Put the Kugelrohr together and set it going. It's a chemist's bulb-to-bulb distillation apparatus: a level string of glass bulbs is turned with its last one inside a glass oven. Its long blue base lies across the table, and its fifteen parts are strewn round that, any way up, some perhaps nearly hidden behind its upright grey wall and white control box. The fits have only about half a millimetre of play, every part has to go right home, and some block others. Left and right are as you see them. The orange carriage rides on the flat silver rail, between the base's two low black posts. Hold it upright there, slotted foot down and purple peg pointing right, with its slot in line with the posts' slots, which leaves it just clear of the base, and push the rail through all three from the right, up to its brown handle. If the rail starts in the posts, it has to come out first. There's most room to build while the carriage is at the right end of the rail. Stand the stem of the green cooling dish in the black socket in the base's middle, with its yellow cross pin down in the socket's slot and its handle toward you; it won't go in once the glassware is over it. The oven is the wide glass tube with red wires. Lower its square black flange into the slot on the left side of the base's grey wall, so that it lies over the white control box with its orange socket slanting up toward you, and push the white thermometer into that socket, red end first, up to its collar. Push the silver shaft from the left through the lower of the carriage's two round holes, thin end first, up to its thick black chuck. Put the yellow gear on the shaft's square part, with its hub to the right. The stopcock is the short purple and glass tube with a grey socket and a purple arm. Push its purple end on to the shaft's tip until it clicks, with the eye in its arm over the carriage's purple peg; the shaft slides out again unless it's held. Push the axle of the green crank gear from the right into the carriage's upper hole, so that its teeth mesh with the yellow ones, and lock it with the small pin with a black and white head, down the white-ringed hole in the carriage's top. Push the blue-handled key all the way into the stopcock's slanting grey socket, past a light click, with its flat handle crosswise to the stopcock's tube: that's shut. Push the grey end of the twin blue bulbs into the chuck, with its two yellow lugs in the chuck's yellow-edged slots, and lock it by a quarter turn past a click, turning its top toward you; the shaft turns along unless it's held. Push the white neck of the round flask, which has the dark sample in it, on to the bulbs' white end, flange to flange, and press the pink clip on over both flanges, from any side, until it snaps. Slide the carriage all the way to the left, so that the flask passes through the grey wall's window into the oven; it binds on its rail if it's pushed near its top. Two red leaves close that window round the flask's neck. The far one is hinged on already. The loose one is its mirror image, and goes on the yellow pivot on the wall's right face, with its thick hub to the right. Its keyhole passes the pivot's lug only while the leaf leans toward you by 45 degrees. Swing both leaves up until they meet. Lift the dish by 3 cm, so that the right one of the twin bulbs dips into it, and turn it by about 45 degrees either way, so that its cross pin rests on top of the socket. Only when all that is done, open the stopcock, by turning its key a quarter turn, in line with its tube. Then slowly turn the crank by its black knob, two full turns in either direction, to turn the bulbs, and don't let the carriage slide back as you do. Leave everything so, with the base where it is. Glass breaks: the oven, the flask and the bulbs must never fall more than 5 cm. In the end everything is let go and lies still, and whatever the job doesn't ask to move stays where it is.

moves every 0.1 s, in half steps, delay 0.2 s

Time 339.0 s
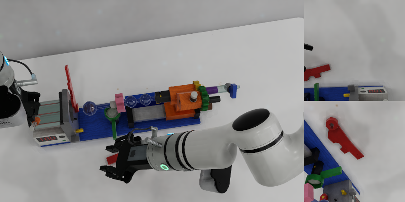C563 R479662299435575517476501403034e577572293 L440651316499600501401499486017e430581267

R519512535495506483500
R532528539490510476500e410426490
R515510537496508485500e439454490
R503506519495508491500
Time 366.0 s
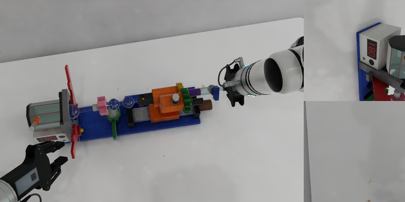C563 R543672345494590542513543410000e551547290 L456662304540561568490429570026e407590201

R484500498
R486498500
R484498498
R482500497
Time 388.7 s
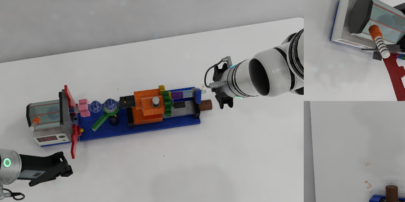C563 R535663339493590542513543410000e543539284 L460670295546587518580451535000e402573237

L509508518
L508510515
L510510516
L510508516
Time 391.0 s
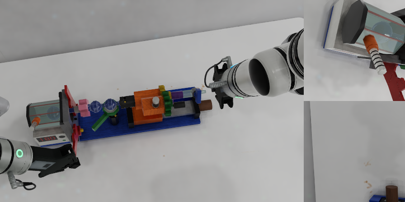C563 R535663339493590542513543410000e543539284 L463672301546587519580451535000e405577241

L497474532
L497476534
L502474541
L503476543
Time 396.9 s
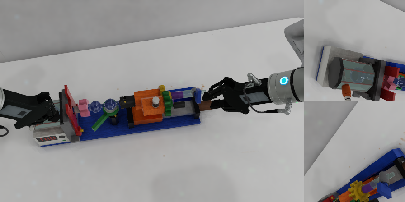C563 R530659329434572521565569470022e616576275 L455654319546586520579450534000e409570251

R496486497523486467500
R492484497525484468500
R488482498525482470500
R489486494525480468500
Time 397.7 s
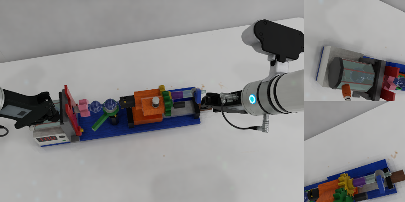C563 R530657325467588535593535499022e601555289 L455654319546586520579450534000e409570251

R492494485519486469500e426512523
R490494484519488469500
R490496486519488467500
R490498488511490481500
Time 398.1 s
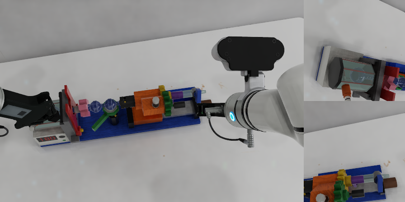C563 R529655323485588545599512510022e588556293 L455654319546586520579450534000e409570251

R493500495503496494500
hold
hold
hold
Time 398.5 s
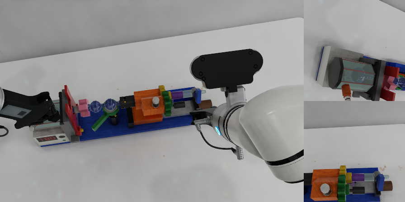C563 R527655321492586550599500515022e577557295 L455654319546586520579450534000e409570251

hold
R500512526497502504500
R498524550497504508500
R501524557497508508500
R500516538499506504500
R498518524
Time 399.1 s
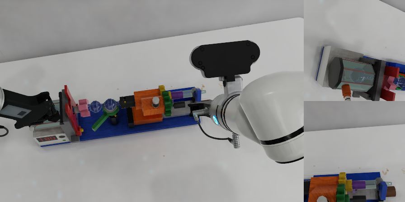C563 R527658327490587549599503513022e579558295 L455654319546586520579450534000e409570251

R496524515
R498524514498500502500
R496518512
R498516510
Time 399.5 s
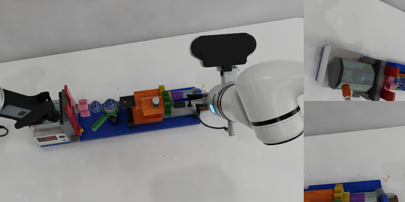C563 R527661333490586549599505511022e579561295 L455654319546586520579450534000e409570251

R497514506
R499510504
R497510504
R497512506
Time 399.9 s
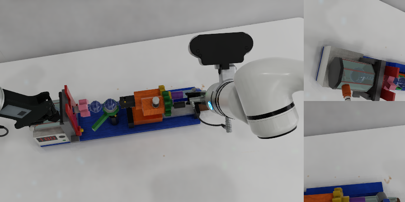C563 R527664335490587549599505511022e579563295 L455654319546586520579450534000e409570251

R497514506
R498508502
R498504500500500500478
R498502500500500502478
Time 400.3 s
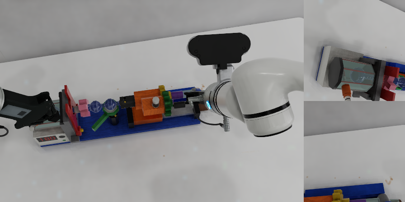C563 R526666336490587549599505511022e578564295 L455654319546586520579450534000e409570251

R500500500500500502489
R500500500500500500493
R500500500500500500493
R500500500500500500493
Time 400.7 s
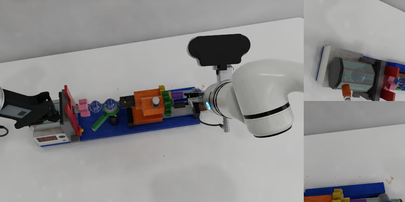C563 R526667336490587549599506511008e578565295 L455654319546586520579450534000e409570251

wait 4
R500500500498510512493
R500500500497522522493
R500500500496526526493
R500500500496526526493
R500500498496524526493
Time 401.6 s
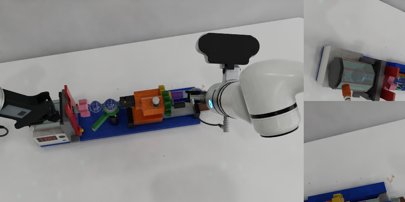C563 R526667336486586549599516500009e582566294 L455654319546586520579450534000e409570251

R500500498496524526493
R500500500496526526493
R500500500496526526493
R500500498496524526493
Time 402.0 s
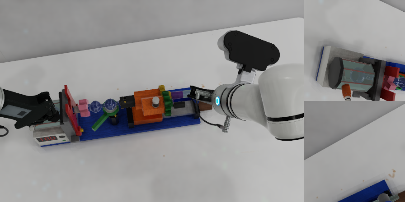C563 R526666336479584550592534480009e590571292 L455654319546586520579450534000e409570251

R502502498496524526493
R500502498496526526493
R500502498496526526493
R500502498496526526493
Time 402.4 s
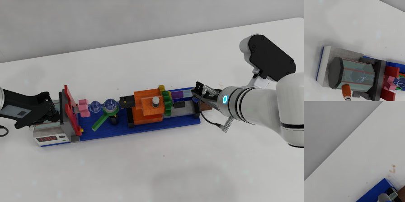C563 R526666336473581552578550462009e596577288 L455654319546586520579450534000e409570251

R500502498496526526493
R501502496496526526493e525552459
R501502496496526526493e521554455
R501504496496526526493
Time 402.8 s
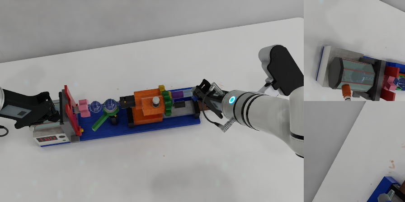C563 R526666337468577556558562447009e602585282 L455654319546586520579450534000e409570251

R500502498496526526493
R500502498496526526493
R500502498496526526493
R500502498496526526493
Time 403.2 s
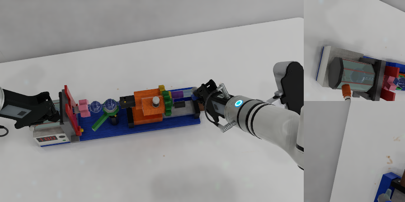C563 R526666336465572560534569436009e605595273 L455654319546586520579450534000e409570251

R500502498496526526493e492558434
R500502498498514516493e491540452
R499504496497506506493
hold
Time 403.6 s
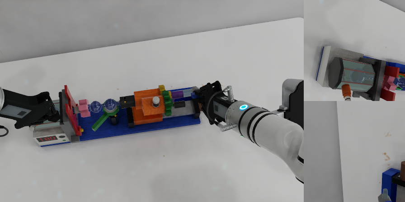C563 R526666336464567565509572431009e605604263 L455654319546586520579450534000e409570251

hold
hold
hold
R498500500502500500515
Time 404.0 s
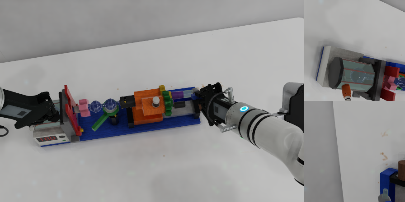C563 R526666336464567565507571430009e604606260 L455654319546586520579450534000e409570251

R498502500504500501515
R508484477502500500511
R519464456e522504465
R500454460491506491500e482504513
R481458465483512479500
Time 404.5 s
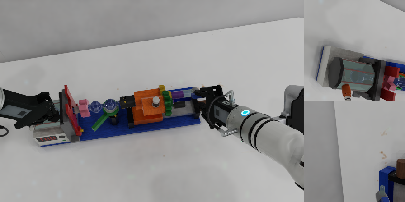C563 R526664333463566565508572431022e602610256 L455654319546586520579450534000e409570251

R450458470482510483500
R451472476482508485500
R462484482484506485500e420472569
R476492488491502493500e464468551
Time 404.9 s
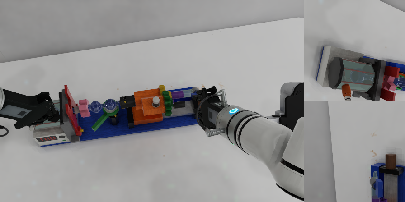C563 R523656326478577560510563423022e591609265 L455654319546586520579450534000e409570251

R485492494495500493500
R489494492491504491500
R478494486491502495500e461474530
R480498485490500496500e473468530
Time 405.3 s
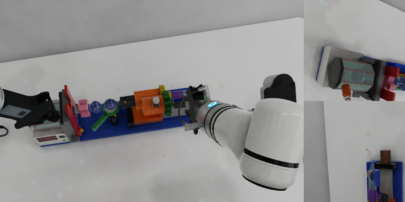C563 R518654325486582556512557419022e580603276 L455654319546586520579450534000e409570251

R489498492493500493500
R489498494493502495500
R484498487492500497500
R484500485492500497500e477480515
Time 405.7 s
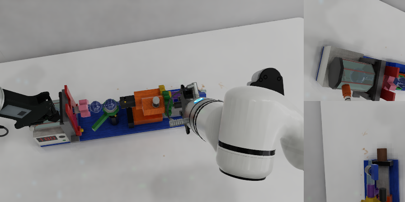C563 R516652324491584553512554416022e574597282 L455654319546586520579450534000e409570251

R488504488494500497500e488484512
R494502497
R497506493
R497506493
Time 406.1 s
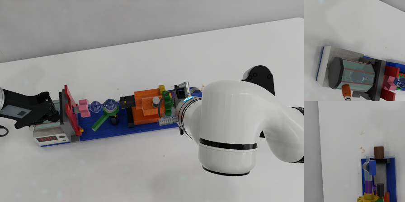C563 R513651322493586551512552415022e569594284 L455654319546586520579450534000e409570251

R497506493
R497506493
R497506493
R499504496
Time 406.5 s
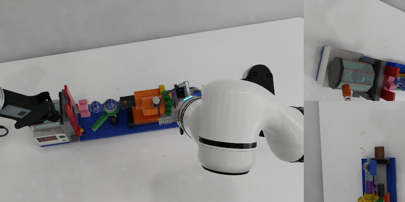C563 R513651322493586551512551415022e569594284 L455654319546586520579450534000e409570251

hold
hold
hold
hold
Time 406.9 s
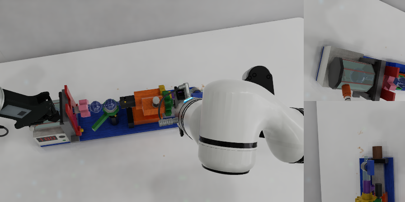C563 R513652322493586550513550415022e570595283 L455654319546586520579450534000e409570251

R506524515498498502500
R512546528
R516534525
R511528520
R508532524
R513534522e514494504
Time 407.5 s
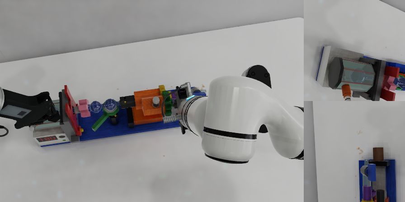C563 R514658326492587549513549414022e573596282 L455654319546586520579450534000e409570251

R506516513e511488510
R504512511
R500516512
R502518510
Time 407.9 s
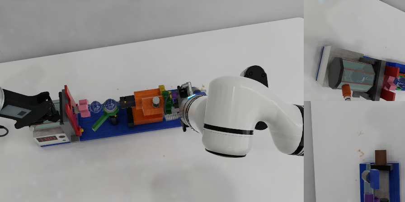C563 R516664329492587549513549414022e575596283 L455654319546586520579450534000e409570251

R499514508
R499512506
R499512506
R499512506e501492506
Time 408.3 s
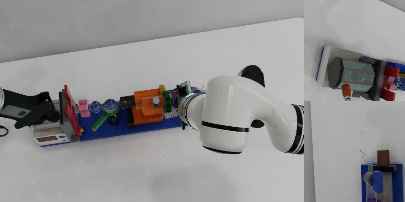C563 R516667331492587549513550414022e574596283 L455654319546586520579450534000e409570251

R499514506e501490506
R501506506
R503500505500500500478
R504500503500500500478
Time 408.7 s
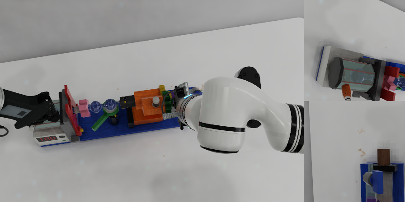C563 R515669332492587549513550414022e574596283 L455654319546586520579450534000e409570251

R502500502500500500488
R502500502500500500488
R502498502500500500488
hold
hold
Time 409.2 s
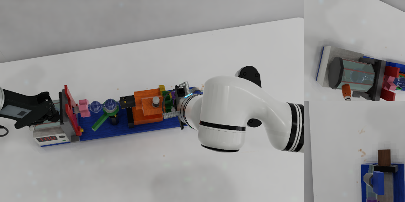C563 R515669332492587549513549414013e574595283 L455654319546586520579450534000e409570251

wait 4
R501500492500500500506
R500498484
R501500482
R501498482
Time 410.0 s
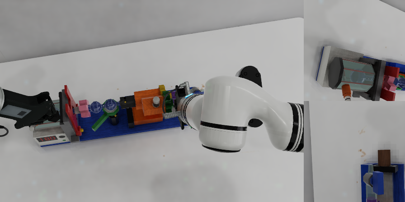C563 R515669331492587549513550414013e575595283 L455654319546586520579450534000e409570251

R503494482
R500494484
R500490488
R500486488
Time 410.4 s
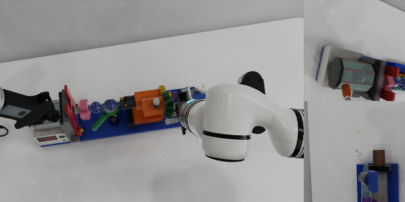C563 R516668328492587549513550414014e575596283 L455654319546586520579450534000e409570251

R502488490e501488508
R501486494e500486510
R498482498
R498484498
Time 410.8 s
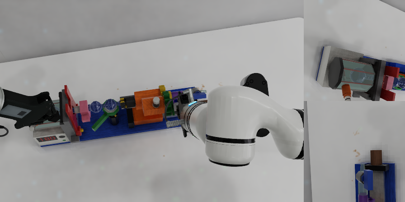C563 R516665326492587549513549414014e576595284 L455654319546586520579450534000e409570251

R498484502
R497482504
R499484504
R499486508
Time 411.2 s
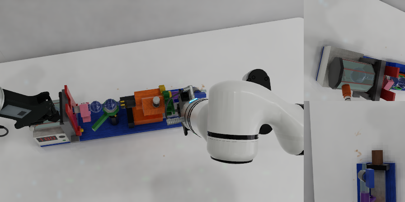C563 R516663326492587548513549414014e575593285 L455654319546586520579450534000e409570251

R496486512
R496488512
R498492514
R497494518
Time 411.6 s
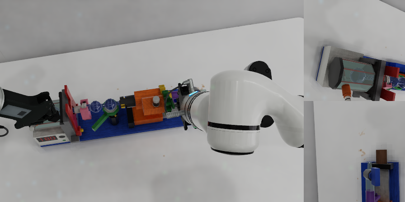C563 R516659328492587549513549414014e575591286 L455654319546586520579450534000e409570251

R498494516
R498498516
R497500520
R497500518
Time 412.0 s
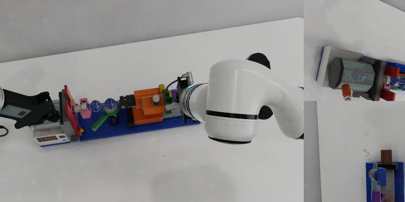C563 R515658331492587548514549414014e575590287 L455654319546586520579450534000e409570251

R496504515
R496508515
R496508514
R498510510
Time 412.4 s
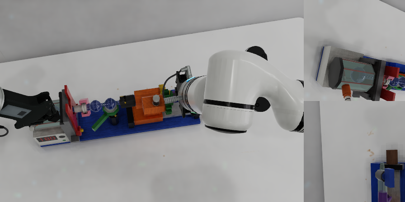C563 R515659334492587549513549414014e574589287 L455654319546586520579450534000e409570251

R498514510
R497514508
R497518504
R498520502
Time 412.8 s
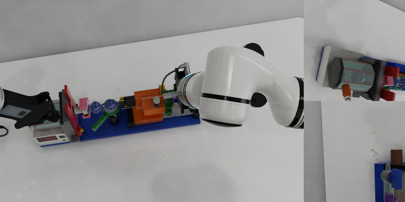C563 R515660337492587549513550414014e574589287 L455654319546586520579450534000e409570251

R498518500
R499518496
R499522492
R499520492
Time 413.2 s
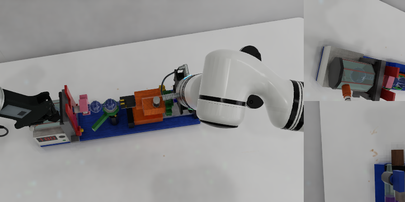C563 R515663338492587549513550414014e573591286 L455654319546586520579450534000e409570251

R500518488
R500516486
R500514486
R500512484
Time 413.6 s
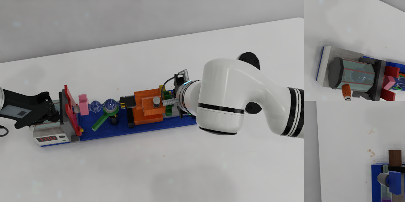C563 R515666336492587549513550414014e573592285 L455654319546586520579450534000e409570251

R501512480
R501510480
R501506480
R501504478
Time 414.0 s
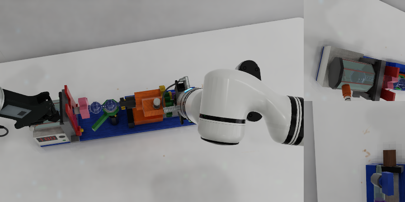C563 R515668334492587549513550414014e574594284 L455654319546586520579450534000e409570251

R501504478
R501500480
R501496480e501494504
R501496482e501492506
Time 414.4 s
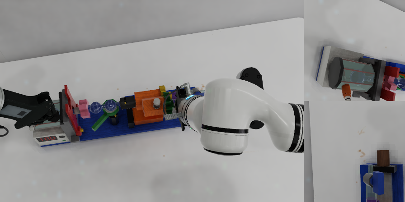C563 R516668331492587549513550414014e575595284 L455654319546586520579450534000e409570251

R500490486
R500486486
R500488490
R499486494
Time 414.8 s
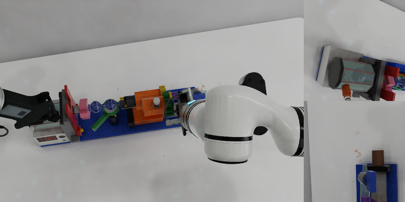C563 R516667328492587549513550414014e575594284 L455654319546586520579450534000e409570251

R499484494
R499486496
R498484500
R498482502
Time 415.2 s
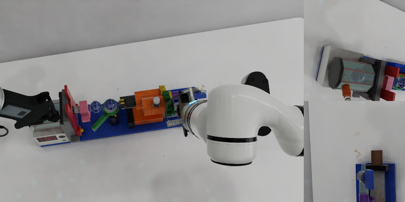C563 R516664326492587549513549414014e576593285 L455654319546586520579450534000e409570251

R497484504
R497486506
R496484510
R496486510
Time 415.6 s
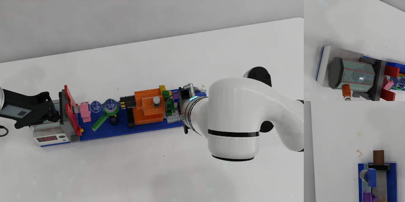C563 R516662327492587549513549414014e576591286 L455654319546586520579450534000e409570251

R498490514
R498492516
R498492516
R498496516
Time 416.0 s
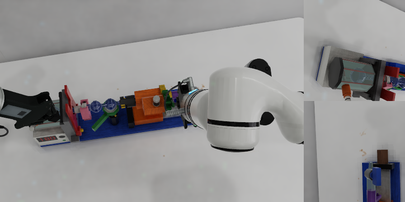C563 R516659328492587548514549414014e575590287 L455654319546586520579450534000e409570251

R497498520
R495500517
R496502515
R496506515
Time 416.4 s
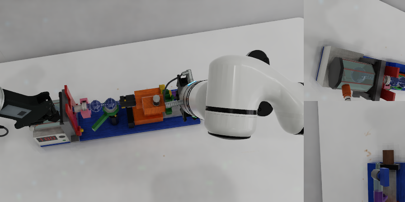C563 R515658332492587548514549414014e575588288 L455654319546586520579450534000e409570251

R496506514
R496510512
R496514512
R497514508
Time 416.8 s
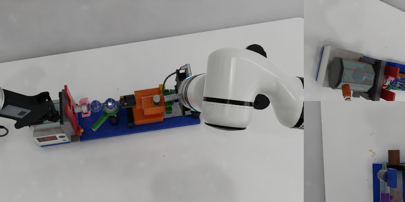C563 R515659335492587549513549414014e574588288 L455654319546586520579450534000e409570251

R497516506
R497520504
R498518502
R499518496
